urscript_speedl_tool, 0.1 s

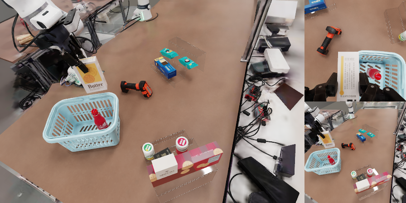R -321 376 557, 25 97 5, 18 0 -98, 33. Camera 738, -9 75 66, 99 12 0

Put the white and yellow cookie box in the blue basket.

speedl(in_tool([-0.122, 0.082, -0.033, -0.01, 0.00, 0.07]), a=5)
rq_move(121)
